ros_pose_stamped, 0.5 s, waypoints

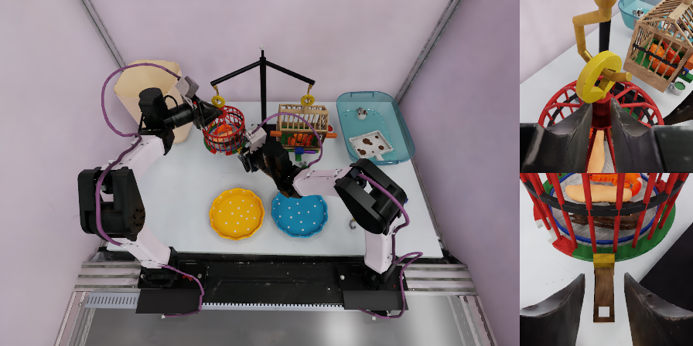R 385 90 132, 71 67 -22, 68 -73 -2, 35. L 460 168 268, 57 -82 -7, -82 -57 3, 16. Camera -123 9 849, 51 3 -86, 1 -100 -3
right_pose: {position: {x: 0.3846, y: 0.0901, z: 0.1323}, orientation: {x: -0.729, y: -0.281, z: -0.577, w: 0.238}}
right_gripper: {position: 0.0353}
left_pose: {position: {x: 0.4597, y: 0.1675, z: 0.2675}, orientation: {x: 0.654, y: -0.328, z: 0.600, w: 0.324}}
left_gripper: {position: 0.0158}

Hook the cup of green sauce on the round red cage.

right_pose: {position: {x: 0.3623, y: 0.0614, z: 0.1484}, orientation: {x: -0.736, y: -0.277, z: -0.573, w: 0.231}}
right_gripper: {position: 0.0360}
left_pose: {position: {x: 0.4598, y: 0.1667, z: 0.2678}, orientation: {x: 0.651, y: -0.335, z: 0.600, w: 0.322}}
left_gripper: {position: 0.0419}
